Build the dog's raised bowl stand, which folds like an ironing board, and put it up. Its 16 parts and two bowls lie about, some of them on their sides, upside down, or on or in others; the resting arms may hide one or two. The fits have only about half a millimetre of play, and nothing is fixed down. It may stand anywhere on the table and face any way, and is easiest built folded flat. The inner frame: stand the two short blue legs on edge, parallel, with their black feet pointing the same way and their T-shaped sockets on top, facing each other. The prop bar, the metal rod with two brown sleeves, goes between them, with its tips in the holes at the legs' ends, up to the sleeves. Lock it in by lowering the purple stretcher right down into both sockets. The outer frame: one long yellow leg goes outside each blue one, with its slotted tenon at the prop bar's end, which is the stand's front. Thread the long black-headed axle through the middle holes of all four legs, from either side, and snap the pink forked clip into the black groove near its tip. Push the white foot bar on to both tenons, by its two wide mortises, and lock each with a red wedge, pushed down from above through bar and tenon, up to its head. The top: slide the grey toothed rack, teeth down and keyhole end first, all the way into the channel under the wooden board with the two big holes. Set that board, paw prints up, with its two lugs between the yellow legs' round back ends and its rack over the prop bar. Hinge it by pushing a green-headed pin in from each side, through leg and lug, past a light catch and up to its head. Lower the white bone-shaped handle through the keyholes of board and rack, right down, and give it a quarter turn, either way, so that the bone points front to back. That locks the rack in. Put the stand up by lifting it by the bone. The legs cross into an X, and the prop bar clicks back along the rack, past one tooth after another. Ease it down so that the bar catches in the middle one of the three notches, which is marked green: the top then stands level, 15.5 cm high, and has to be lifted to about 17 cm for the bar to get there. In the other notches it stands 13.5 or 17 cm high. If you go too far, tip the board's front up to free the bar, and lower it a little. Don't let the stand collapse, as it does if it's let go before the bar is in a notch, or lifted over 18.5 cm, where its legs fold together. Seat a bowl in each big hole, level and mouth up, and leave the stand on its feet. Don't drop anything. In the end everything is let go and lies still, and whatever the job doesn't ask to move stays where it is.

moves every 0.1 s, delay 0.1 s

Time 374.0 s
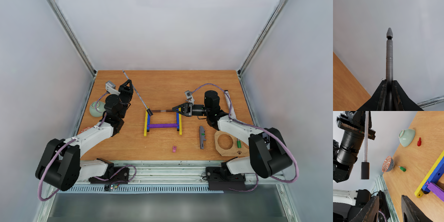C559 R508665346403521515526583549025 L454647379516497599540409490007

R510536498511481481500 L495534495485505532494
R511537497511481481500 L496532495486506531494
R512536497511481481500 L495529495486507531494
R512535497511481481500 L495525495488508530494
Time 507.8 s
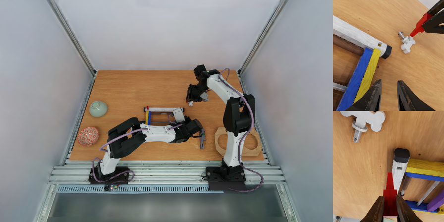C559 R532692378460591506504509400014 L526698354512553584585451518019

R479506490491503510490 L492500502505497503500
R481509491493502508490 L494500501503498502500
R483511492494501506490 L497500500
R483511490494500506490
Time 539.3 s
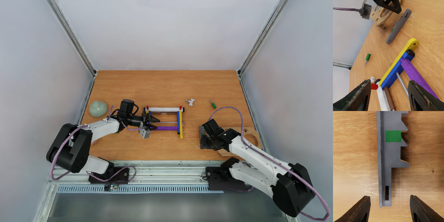C559 R554709315490597524599512494043 L491685334593537499468581451042

R491509512503501503500
R492508511503500503500
R494507510503500502500
R494508509
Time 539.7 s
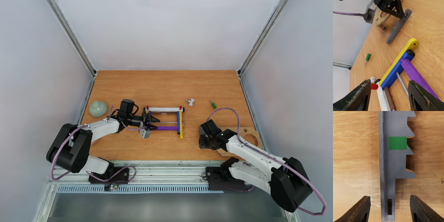C559 R553712317489596525599513493043 L491685334593537499468581451042

R495508508
R495508508
R496506507
R496503507
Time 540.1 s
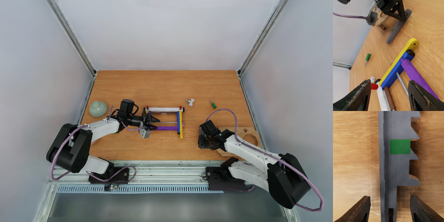C559 R553715318489596525599513493043 L491685334593537499468581451042

R496501506
R496500505
R497500504
R498500503
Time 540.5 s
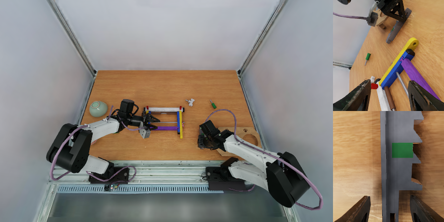C559 R552715319488596526599514494043 L491685335593537500468581451042

R498500503
R498500502
R499500501
hold
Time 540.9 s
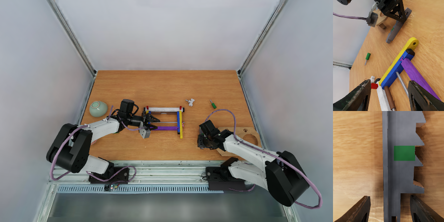C559 R552716319488596527599514494043 L491685335593537500468581451042

hold
hold
R499499500499500500460
R499499500499500501460
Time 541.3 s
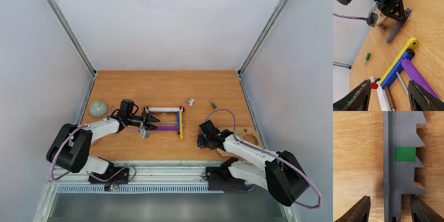C559 R552716319488596527599514494034 L491685335593537500468581451042

R499499500500500501475
R500500500500500500486
R500500500500501500486
R500499500500501500486
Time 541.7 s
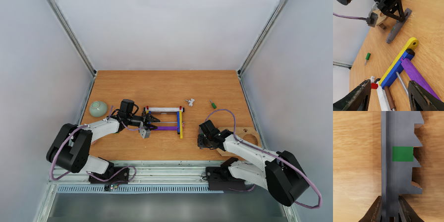C559 R552715319488596527599514494015 L491685335593537500468581451042

R500488500 L510504500
R500476500 L520508500
R494469503499496502490 L518508501
R486463508500492504490 L512509501
R483471509499485506490 L503509503498497500500
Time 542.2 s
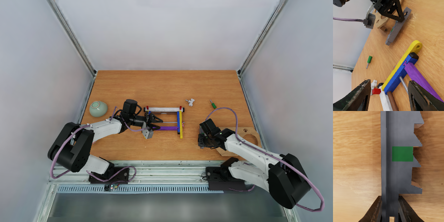C559 R550710320486595526599516496015 L496685334593537499467582454042

R485480505498479507490 L501508502498497500500
R486488503497474507490 L500509500497498500500
R484489503498471508490 L499511498496499501500
R481486505499468510490 L498512497496499502500
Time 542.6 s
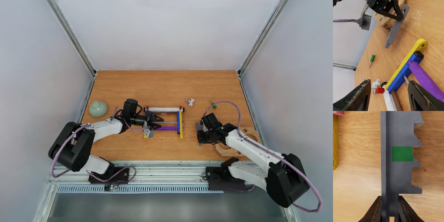C559 R547707322476595520597522512015 L496684336594535502469584454042

R479485507500468511490 L499511496496500502500
R479484507501468512490 L499507497
R478485506501467513490 L499503498
R479485505500467513490 L499502499
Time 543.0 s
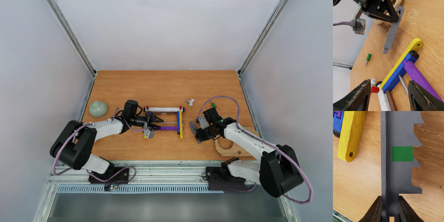C559 R543705324464593510588530537015 L496687335593537501468582452042

R479485505500468513490
R479485504500468513490
R479485502500468514490
R480485502499468514490
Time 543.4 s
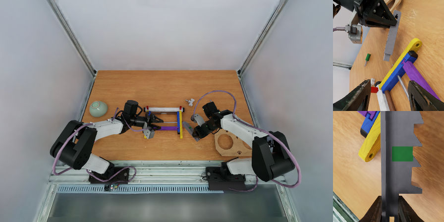C559 R538704326455589497571538559015 L496687335593537501468581451042

R481485501499469514490
R481485500498469515490
R481484497497469515490
R485485495497477512490
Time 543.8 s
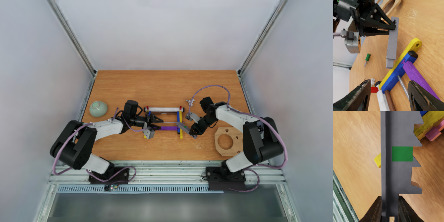C559 R534703328450585484551544574015 L496687335593537501468581451042

R487485494497479512490
R488485493497481511490
R487485495496481511490
R487486496496481511490
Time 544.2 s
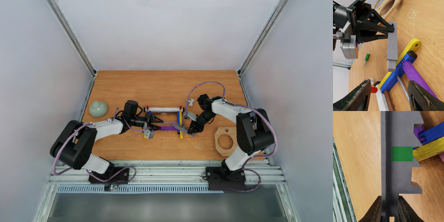C559 R532702330448582474533547582015 L496687335593537501468581451042

R487485494495481510490
R487484493495481510490
R488485492495485509490
R490486489495490508490
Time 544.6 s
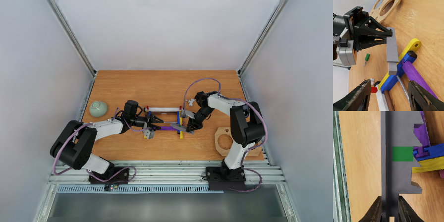C559 R530702332449579465516549586015 L496687335593537501468581451042

R493486488495494506490
R493486490495497505490
R493487491495498505490
R493487492495499505490
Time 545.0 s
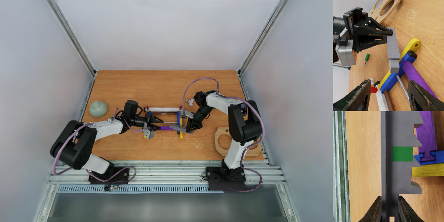C559 R529701331449577462510550586015 L496687335593537501468581451042

R494489493496499504490
R496492494497499502490
R498496496
R499498498
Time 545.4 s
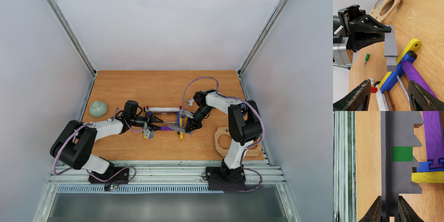C559 R527698329447574458507553585015 L496687335593537501468581451042

hold
hold
R501501502
R501501502
R501501502
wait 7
L509504500500500499500
L516508500499500498500
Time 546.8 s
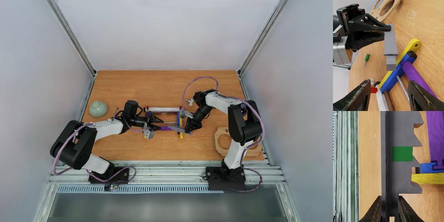C559 R527698329447574458507553584015 L496687335593537501468581451042

L517509500
L517507502
L513504504501497499500
L512504505501496499500
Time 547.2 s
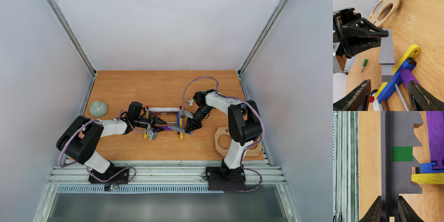C559 R527698329447574458507553584015 L501690333593535497468581451042

L509504506501495500500
L508504506501495500500
L507503506501495501500
L508505506501495501500
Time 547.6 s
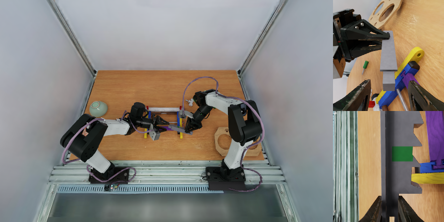C559 R527698329447574458507553585015 L504691333594534497468582452042

L508505506500495501500
L507504507500495501500
L504502507501496500500
L503499507501496500500
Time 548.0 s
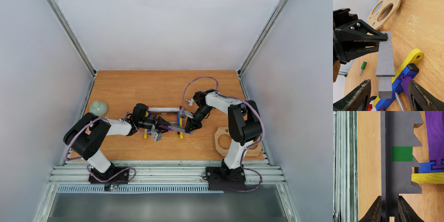C559 R527698329447574458507553585015 L506693333594535497468581450042

L502498507502496500500
L502498507501496500500
L501498507502496500500
L501498507501496500500
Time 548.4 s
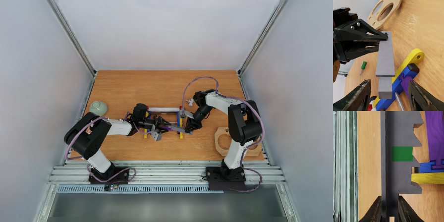C559 R527698329447574458507553585015 L506693333594535497468581451042

L501499506501496501500
L501499504
L501500502
hold
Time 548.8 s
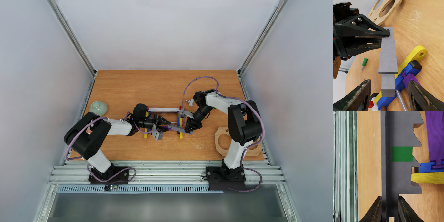C559 R527698329447574458507553585015 L507693335593536500469581450042

L500498501
L500498500
L500498499
L500498499
L500498499
L500498500
hold
L500498499
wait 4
L500499500501501499460
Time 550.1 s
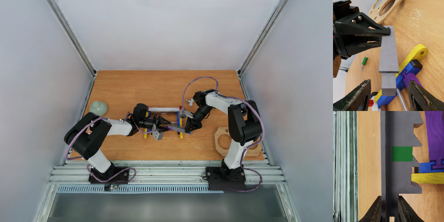C559 R527698329447574458507553585015 L507693335593536501469581450042

L500499499500501499460
L500500499500501500475
L500500499500501500488
L500500500500501500488
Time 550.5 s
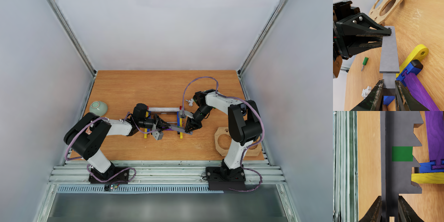C559 R527698329447574458507553585015 L507693335593536501469581450013

L500500499500501500488
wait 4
R500500500499500500531
R500500499499500500531
R500500500499501500527
hold
L501498502
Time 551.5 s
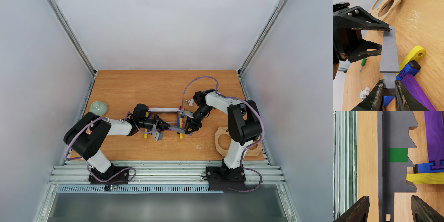C559 R527698329447574458507553585045 L506693334593536500468580450013

R500500498 L501498502
R500499498 L501498502
R506492503 L500498502
R512485508 L500499502
R517477512500501500515
R520474513500500500515
R528477508499500499523
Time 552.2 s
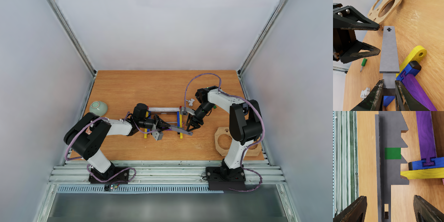C559 R530693334445574461509552585059 L507693334593536500469581450013

R535480503498500497514
R541489496498505492523 L496493508494498501490
R543495491498510488515 L492487514487496504490
R543499487499514486509 L488483519481494506490
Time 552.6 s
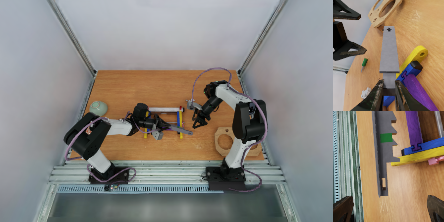C559 R540689337445575463517553583087 L507691336593536500469580449013

R543499484499518484500 L484483518475493508490
R544501485500520483500 L482487513471493510490
R543505488500521482500 L482492508467493511490
R543509489500521482500 L481494506466493511490
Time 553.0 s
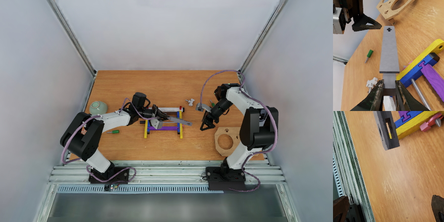C559 R550688333448580470536552578087 L505683345592540501469572438014

R543510491500522482500 L480495505465493511490
R543511491500522482500 L480497504464494511490
R543510491500522481500 L481499504462494511490
R543510490500522481500 L481503503461494512490
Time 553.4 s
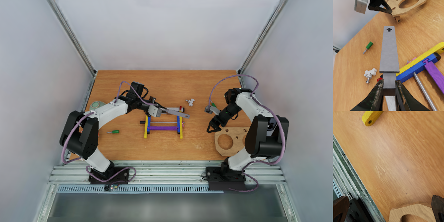C559 R562690330455587479559546566087 L501674352589546499470557423014

R544510490501522481500 L481504501460493512490
R545510490501522481500 L481501501460493511490
R545510490500522481500 L481499500461493511490
R545510490500522481500 L481498501461493510490
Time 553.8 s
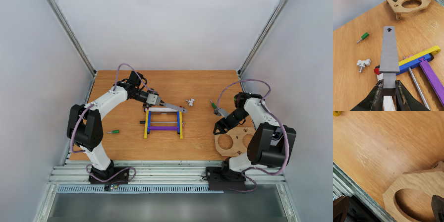C559 R575692327466593488580535549087 L497669360585553492472531409014

R545511490500522481500 L481497500460493510490
R545510489500522481500 L485502493467494508490
R546510490500522480500 L489507486473496506490
R544509490500521481500 L492511480479498504490
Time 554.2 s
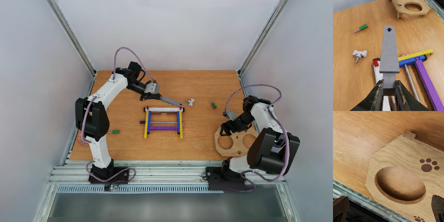C559 R585694324476597493592525532087 L494666365582556487475513404014

R540509491500519482500 L495510484483499502490
R535507492500516484500 L496509488487499501490
R525505495501511487500 L497508491488499501490
R522504495501509489500 L497507492490499501490
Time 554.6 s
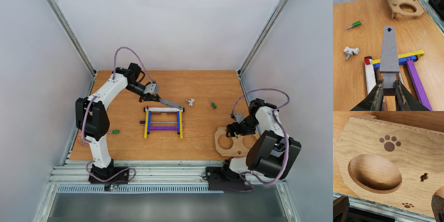C559 R594696322487599494598513514087 L493667362581557483475505403014

R520504495501508490500 L498506495492499501490
R520504494500508490500 L498503497495499500490
R519504495500508491500
R518504495501507491500
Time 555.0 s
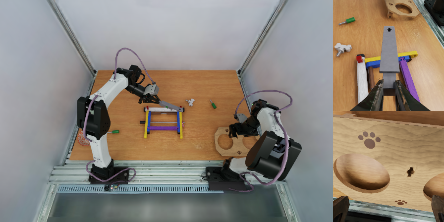C559 R598697321492600494599508508087 L493669360580556479476497403014

R517504495501507491500
R517504494501507491500
R515503496501506492500
R513502496501504493500
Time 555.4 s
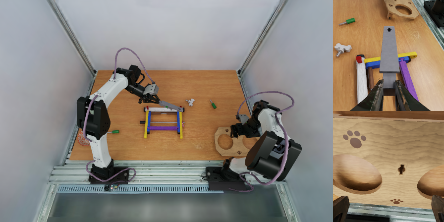C559 R601698320495600495600505502087 L493669360581555479477496403014

R510502497501503494500
R508502497500502494500
R507502497500502495500
R507502497500502495500
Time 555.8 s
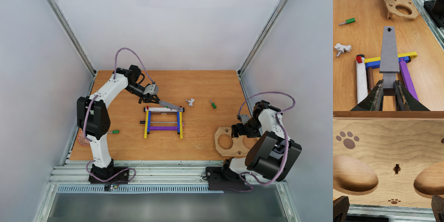C559 R602698320497600495600503500087 L493669360581555479477496403014

R506501497501501496500
R505500498501501497500
R503499500
R501500500
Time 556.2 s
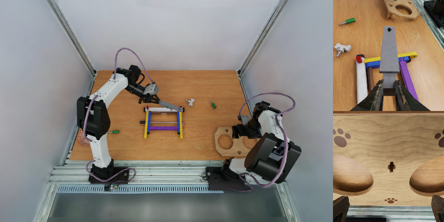C559 R603698320500600495600500499087 L492669360581555478477496403014

hold
hold
hold
R499513500
R500522499
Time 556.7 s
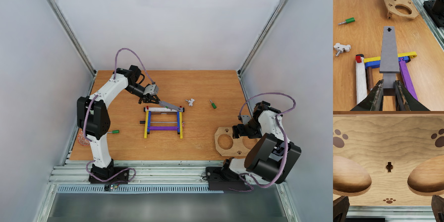C559 R604698320501600496600499499087 L492669360580555478477496403014

R500525499
R501523502
R503521504
R503519504
